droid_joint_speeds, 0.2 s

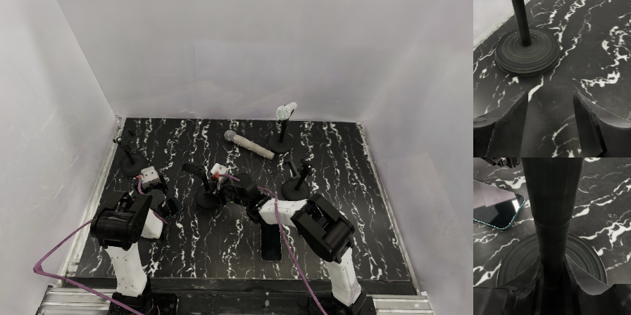R joints 44 122 67 39 -19 -2, 363 130 77, 41 87 -28, 90 -44 -4, 18. L joints -6 113 25 84 -34 -1, 413 355 70, 89 46 -6, 46 -89 -2, 45. Camera -82 36 943, 57 -1 -82, 1 -100 2

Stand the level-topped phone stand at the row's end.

[-0.06, 0.26, 0.46, -0.12, 0.15, 0.05, 1.00, 0.00, 0.00, 0.00, 0.00, 0.00, 0.00, 0.49]
